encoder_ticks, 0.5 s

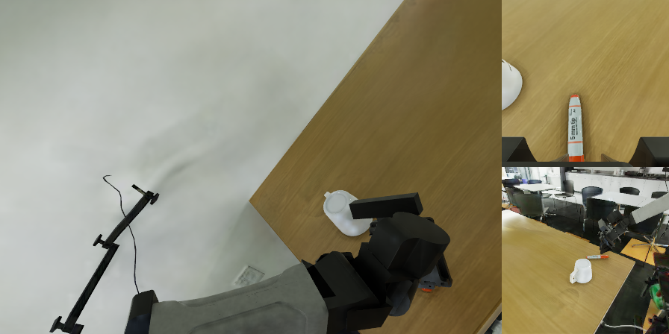R joints -30 136 95 -15 -30 -37, 495 -211 46, 66 20 -72, 28 -96 -1, 37. Camera 372 -399 547, 28 84 -46, 46 -54 -71
1708,3599,3130,1874,1702,1631,37

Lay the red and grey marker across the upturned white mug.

1724,3651,3153,1891,1692,1620,37
